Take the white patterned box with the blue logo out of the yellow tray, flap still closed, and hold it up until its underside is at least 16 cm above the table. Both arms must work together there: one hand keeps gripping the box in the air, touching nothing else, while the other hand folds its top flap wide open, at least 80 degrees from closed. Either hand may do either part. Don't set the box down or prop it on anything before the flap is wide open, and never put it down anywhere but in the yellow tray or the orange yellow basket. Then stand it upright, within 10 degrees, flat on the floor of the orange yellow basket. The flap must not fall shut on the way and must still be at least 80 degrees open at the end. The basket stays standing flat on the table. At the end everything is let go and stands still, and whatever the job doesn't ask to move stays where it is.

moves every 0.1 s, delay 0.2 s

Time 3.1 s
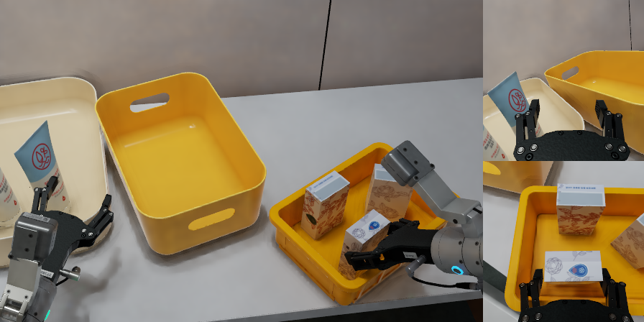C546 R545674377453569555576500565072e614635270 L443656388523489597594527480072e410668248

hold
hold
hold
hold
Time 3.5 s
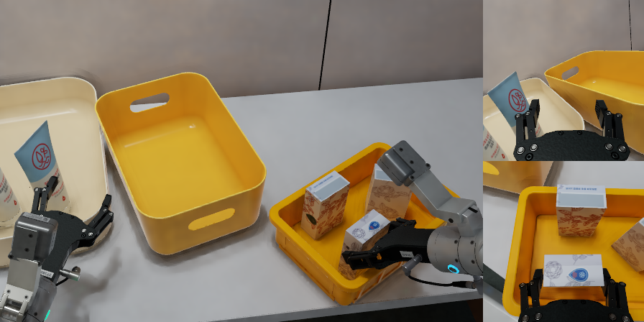C546 R545674378453569555576500565072e614635271 L443656388523489597594527480072e410668248

R500500500500499500460
R500500500500499500460
R500500500500500500460
R500500500500500500460
R500500500500500500460
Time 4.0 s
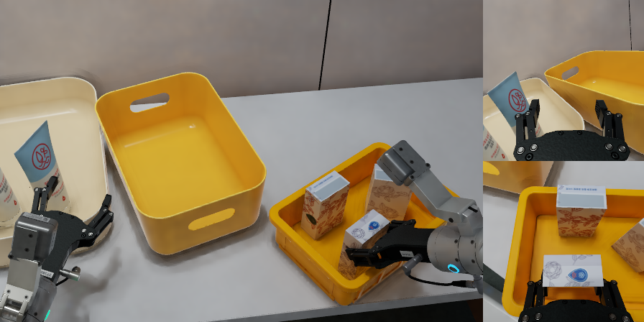C546 R545674378453569555576500565054e614635271 L443656388523489597594527480072e410668248

R500500500500500500460
R500491500 L501494498499502500460
R500481500 L501488495498504501460
R499457501503497502490 L501472491497509502460
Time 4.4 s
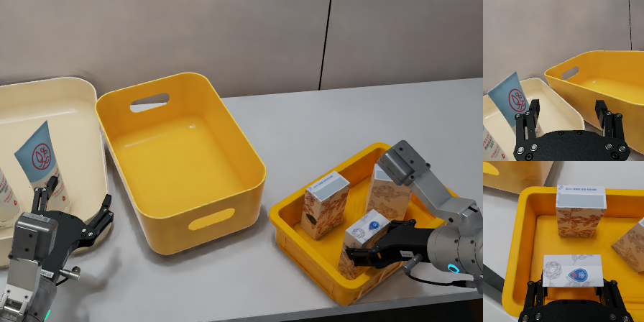C546 R545674378453570554576501565054e615633271 L444655388525490596594526479061e409668248

R499439501505495504490 L503462487496512503460
R495431503506494504490e510470507 L506453489496514504471
R490430503506493505490e507469511 L511453491495515504487
R468446505505492504490 L516451497495515505500
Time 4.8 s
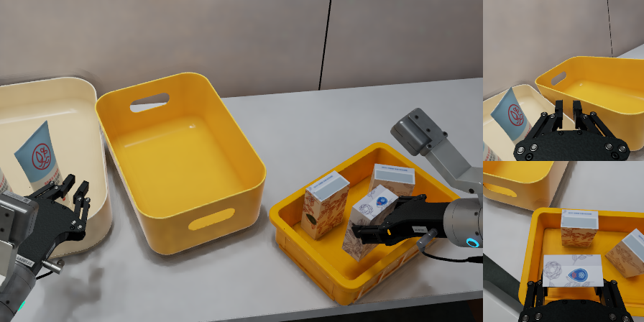C546 R544653378447565554572501569054e616629275 L447644383541499591588526461000e402663251

R448465507504491503490 L522453502495515505500
R432475506503490503490 L526455506496514504500
R429477506503490503490 L528458508496514503500
R429479505502490503490e464504548 L532460508496515503500
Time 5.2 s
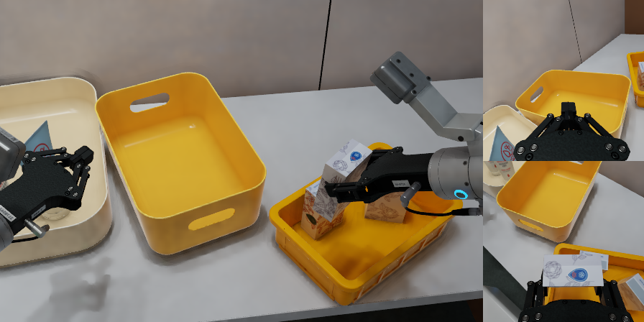C546 R526638380438561550563501577054e611626287 L455627383560510580575527440000e396653263

R430480506502490503490e464495544 L533461509495515503500
R439483506502491502490 L537468508494515504500
R445486505502492502490 L541474507495516504500
R463490503501495501490 L540489505496514503500
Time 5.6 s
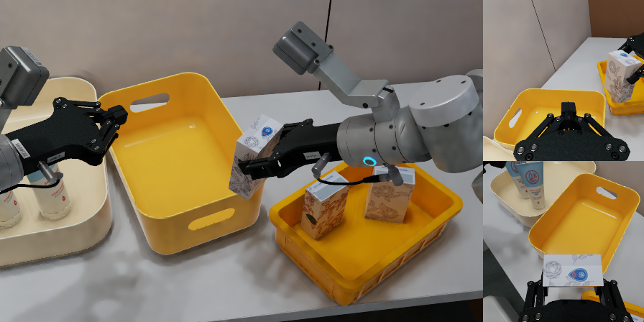C546 R498631384430557543552500585054e597629305 L469614385575519563559524423000e398642279

R476493501501497501490 L535501504496511503500
R490496502e501487505 L525506502497507502500
R496498501e507484502 L516502501498504501500
R503499503 L507501500
